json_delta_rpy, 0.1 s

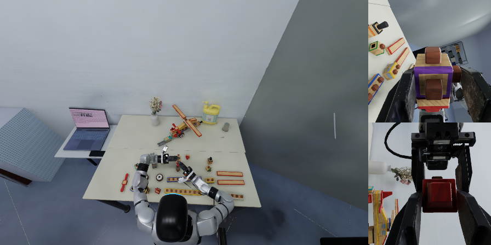R 329 5 201, 62 73 28, -34 -7 94, 31. L 351 11 216, 7 -100 -4, -35 -6 94, 42. Camera -57 -44 1066, 65 2 -76, 3 -100 -1

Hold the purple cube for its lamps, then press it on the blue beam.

{"right": {"position": {"x": 1.1, "y": -1.0, "z": 0.7}, "rotation": {"roll": 0.0, "pitch": -0.1, "yaw": -0.3}, "grip": 0.63}, "left": {"position": {"x": -0.7, "y": -0.1, "z": -0.6}, "rotation": {"roll": 0.1, "pitch": 0.2, "yaw": -0.1}, "grip": 0.00}}
